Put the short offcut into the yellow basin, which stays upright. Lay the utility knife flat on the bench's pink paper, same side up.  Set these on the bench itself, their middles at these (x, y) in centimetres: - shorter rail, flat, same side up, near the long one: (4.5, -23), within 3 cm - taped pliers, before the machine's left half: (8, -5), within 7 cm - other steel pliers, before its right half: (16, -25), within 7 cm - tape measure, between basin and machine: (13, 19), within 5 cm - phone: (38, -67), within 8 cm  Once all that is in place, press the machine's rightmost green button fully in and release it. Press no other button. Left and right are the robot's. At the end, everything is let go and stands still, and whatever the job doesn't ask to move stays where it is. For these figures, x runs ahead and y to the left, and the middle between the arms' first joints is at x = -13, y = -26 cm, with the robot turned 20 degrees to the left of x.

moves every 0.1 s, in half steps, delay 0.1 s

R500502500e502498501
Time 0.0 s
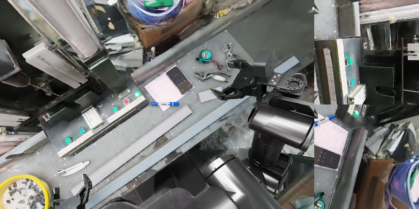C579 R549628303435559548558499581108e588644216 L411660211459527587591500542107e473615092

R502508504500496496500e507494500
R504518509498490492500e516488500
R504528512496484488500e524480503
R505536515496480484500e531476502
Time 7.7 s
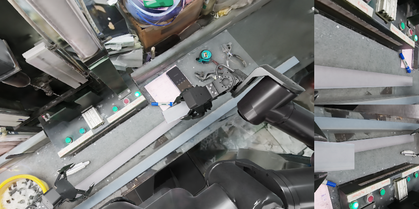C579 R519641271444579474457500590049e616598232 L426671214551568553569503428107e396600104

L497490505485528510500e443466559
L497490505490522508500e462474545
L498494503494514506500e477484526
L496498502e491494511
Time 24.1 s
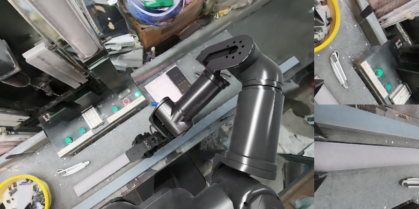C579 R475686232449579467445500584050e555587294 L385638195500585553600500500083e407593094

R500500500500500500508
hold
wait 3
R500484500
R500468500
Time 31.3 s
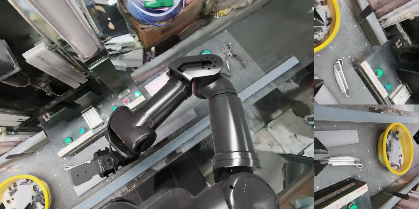C579 R438655220434570473463501593009e534607290 L385638195500585553600500500083e407593094

hold
R490504497500500500539
R480510495500500500539
R475516492501500498528
R477518488501502498510
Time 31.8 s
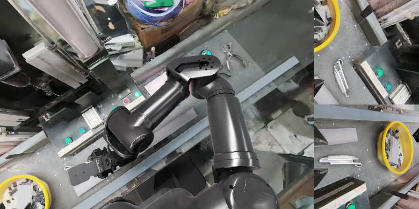C579 R435656220434570474463500593045e532608290 L385638195500585553600500500083e407593094

R477520488
R477520488
R482516491
R481514489499502497500
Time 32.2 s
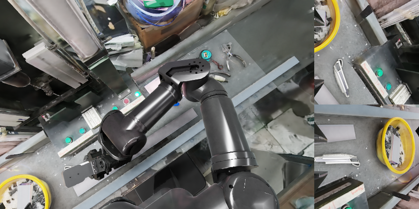C579 R430659218434571475464499593047e527610288 L385638195500585553600500500083e407593094

R478516489
R477518488
R476520490
R477518488499502497500
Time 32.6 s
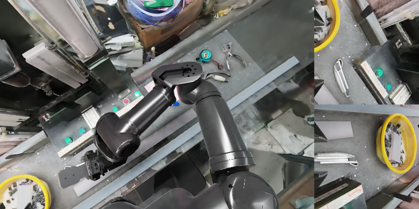C579 R425662217434572476465500594047e522612286 L385638195500585553600500500083e407593094

R477518488
R481516489
R481516489
R478518489500502500500
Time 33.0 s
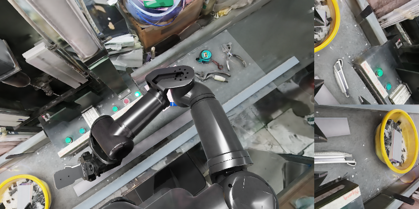C579 R421666216435572477467500594047e517614284 L385638195500585553600500500083e407593094

R477518488
R477518488499502497500
R478518489
R480516490
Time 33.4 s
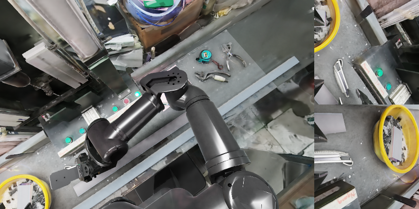C579 R416668215435573478468499595047e514615282 L385638195500585553600500500083e407593094

R483516490
R489510491
R489510491499502497500
R486510492
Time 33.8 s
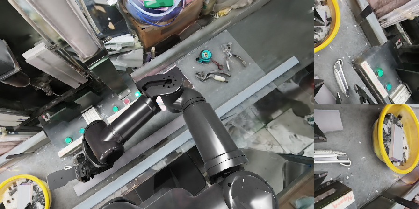C579 R414671214435573479469500595047e511616280 L385638195500585553600500500083e407593094

R486510492
R488510493
R489510491
R491508492
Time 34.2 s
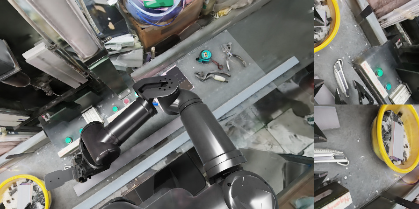C579 R411672213436574479469500595047e509616278 L385638195500585553600500500083e407593094

R492508493
R492508493
R493508491
R493506491501500498500
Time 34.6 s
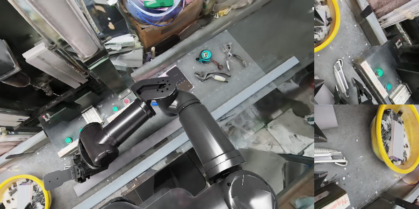C579 R410674213436574479469500595047e508617277 L385638195500585553600500500083e407593094

R492506493
R494504494
R496504495
R496504495
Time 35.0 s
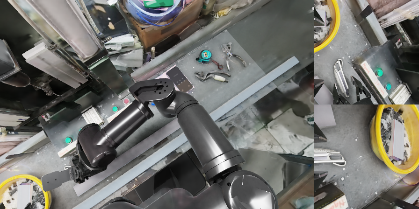C579 R408674212436574480469499595047e506617276 L385638195500585553600500500083e407593094

R496504495
R496504495
R497504493e498512492
R497504493e498512492
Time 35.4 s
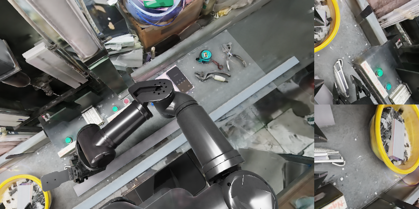C579 R408675212436574480469499595047e506617276 L385638195500585553600500500083e407593094

R495504492498502499500
R494504494
R497504493
R496504495
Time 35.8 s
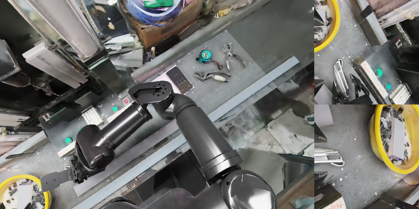C579 R407676212436574481470499595047e505619275 L385638195500585553600500500083e407593094

R496504495
R499502495
R500502493
R499502495
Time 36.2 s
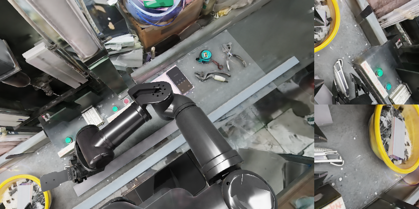C579 R406676212436574481470499595047e505619274 L385638195500585553600500500083e407593094

R500502496
R500500496
R500500496
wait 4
R500512500
R498524499
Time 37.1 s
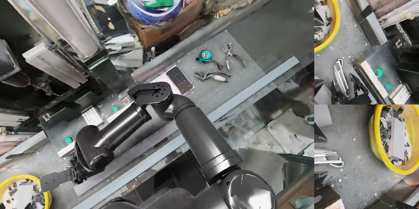C579 R406676211436574480470500595047e505619274 L385638195500585553600500500083e407593094

R500532500
R501532498
R500532500
R500532500500498500500
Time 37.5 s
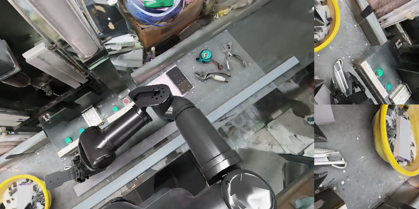C579 R406683211436574480470500595047e505621273 L385638195500585553600500500083e407593094

R500520500
R502512501
R499506502
R499506502500500500462
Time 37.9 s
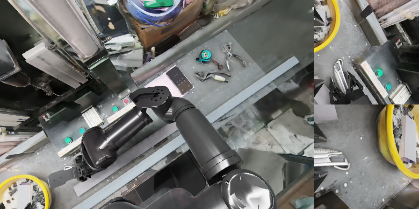C579 R406685211436574480469500595047e506622272 L385638195500585553600500500083e407593094

R499502502500500500462
R500500500500500500473
R500500500500500500481
R500500500500500500481
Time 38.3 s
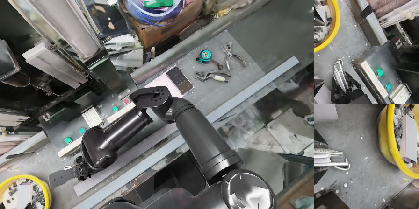C579 R406686211436574479469500595030e506622272 L385638195500585553600500500083e407593094

R500500500500500500481
R500484500
R500468500
R510438506
R521420512502504501490e515484521
R544422519502506501490e536492529
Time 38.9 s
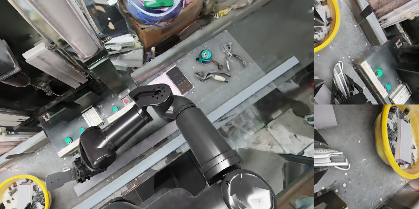C579 R409677211437575481470500595030e508620275 L385638195500585553600500500083e407593094

R565432520499508502490
R569450520499508502490
R561456518499508502490
R536476510
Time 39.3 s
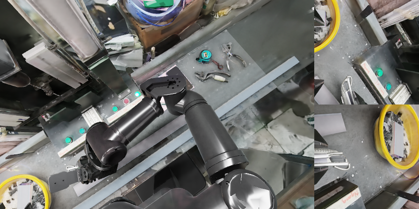C579 R422665215435574484476500597030e515619280 L385638195500585553600500500083e407593094

R511490504
hold
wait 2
R505498508503498499490e503492507
R517498522507492497490e511470521
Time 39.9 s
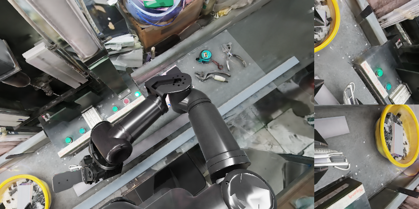C579 R423664216435575484476500597030e519617282 L385638195500585553600500500083e407593094

R535496542510484494490e526440539
R556492566514478492490e542412551
R572486585517476487490e556390554
R588476599517478482490e567376547
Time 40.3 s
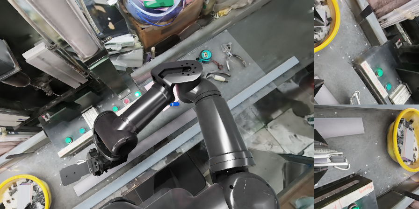C579 R435664225444580480461496592030e526603289 L385638195500585553600500500083e407593094

R598464601516482481490e579370536
R603456597514486480490e588372520
R604450583510488480490e590384505
R597448567506492482490e587400494
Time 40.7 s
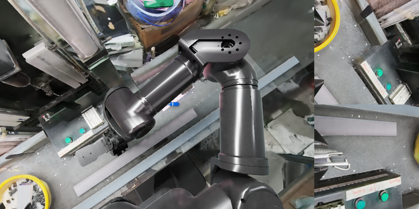C579 R456656242459589479449497586030e542581294 L385638195500585553600500500083e407593094

R581452551505498487490e578422486
R561462534503500490490e560446485
R537476520e537468489
R514488511e517486494
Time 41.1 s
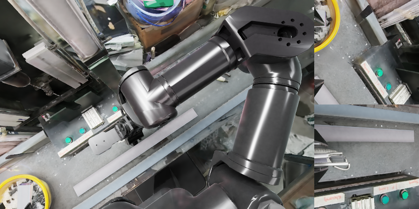C579 R469649249467592479448500585030e554569293 L385638195500585553600500500083e407593094

R502496504
hold
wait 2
R502498508e503498499
R505500526502504501490e519498495
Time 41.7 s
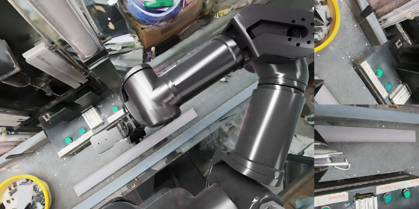C579 R470649250467592480448500585030e557568292 L385638195500585553600500500083e407593094

R512502554505512503490e540500491
R522502581507518504490e563504484
R534500599506522506490e584508476
R547502612505526508490e598514465
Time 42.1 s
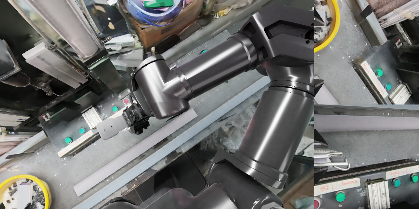C579 R475649267461591488459494591030e571570287 L385638195500585553600500500083e407593094

R559502615507530509490e607522454
R572506613506530510490e608534444
R580508604503530511490e608548432
R585514588500532512490e602562423
